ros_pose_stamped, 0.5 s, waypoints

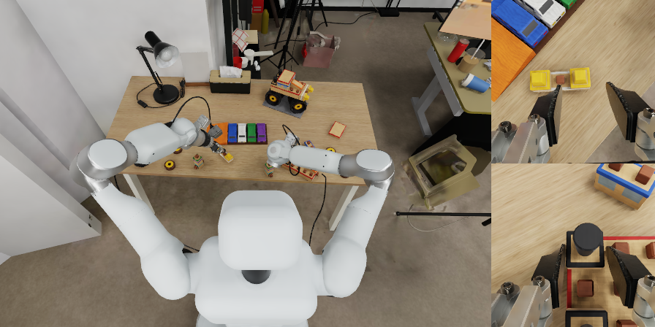R 636 -187 47, 52 -32 -79, -53 -85 0, 39. L 592 150 133, 36 -37 -86, -72 -69 0, 38. Camera -171 20 1177, 55 2 -84, 2 -100 -1
right_pose: {position: {x: 0.6362, y: -0.1868, z: 0.0467}, orientation: {x: 0.911, y: -0.260, z: 0.309, w: 0.088}}
right_gripper: {position: 0.0386}
left_pose: {position: {x: 0.5917, y: 0.1501, z: 0.1335}, orientation: {x: 0.887, y: -0.377, z: 0.245, w: 0.103}}
left_gripper: {position: 0.0384}

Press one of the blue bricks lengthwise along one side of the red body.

right_pose: {position: {x: 0.6179, y: -0.1760, z: 0.1112}, orientation: {x: 0.913, y: -0.252, z: 0.309, w: 0.084}}
right_gripper: {position: 0.0378}
left_pose: {position: {x: 0.5917, y: 0.1502, z: 0.1333}, orientation: {x: 0.887, y: -0.377, z: 0.245, w: 0.102}}
left_gripper: {position: 0.0376}
